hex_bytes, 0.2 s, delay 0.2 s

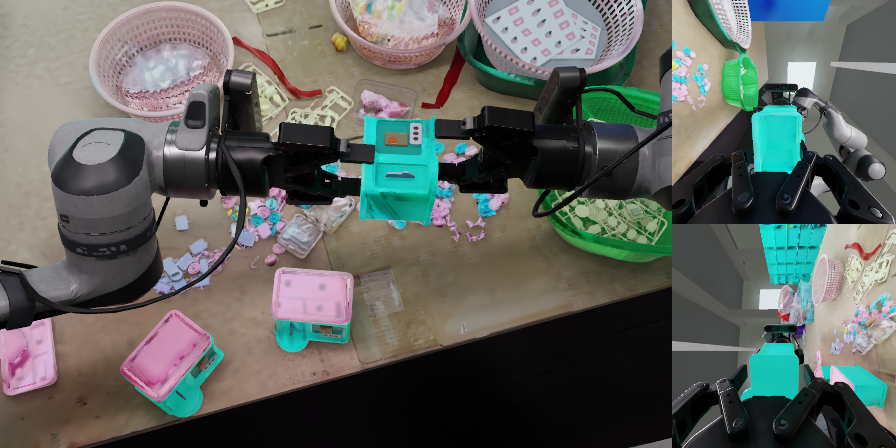R 108 687 418, -100 -1 6, -1 100 0, 88. L 37 687 391, 100 0 -7, 0 -100 1, 71. Camera 955, 0 90 43, 100 0 0

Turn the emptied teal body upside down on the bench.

8037FF82480080080000E800800800800800800A56
